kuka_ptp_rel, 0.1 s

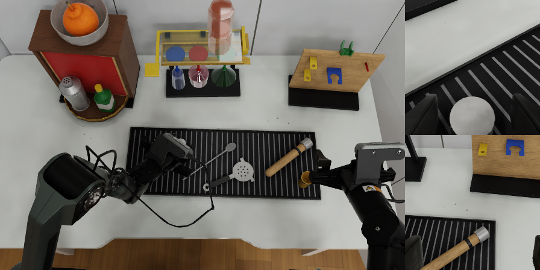R joints -20 46 -30 38 30 -46, 268 -329 257, 81 4 -58, 4 -100 -1, 80. L joints -35 131 -45 -1 -51 1, 382 25 33, 70 -52 -49, -59 -80 0, 52. Camera -2 -38 1001, 39 0 -92, 0 -100 0

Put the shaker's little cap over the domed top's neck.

R: GRIP(80.0)
L: PTP_REL {A1 0.02, A2 -0.06, A3 0.08, A4 0.02, A5 -0.02, A6 0.00}
L: GRIP(53.1)
